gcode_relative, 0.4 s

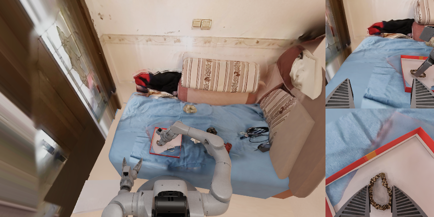R 550 66 31, 24 29 -93, 77 -64 0, 45. L 335 257 177, 93 0 -38, -1 -100 -1, 119. Camera -119 15 1273, 66 2 -75, 1 -100 -2

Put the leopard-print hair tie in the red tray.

T1 G91 G1 X0.6 Y0.1 Z-1.8 A0.2 B0.4 C0.0 S60.0
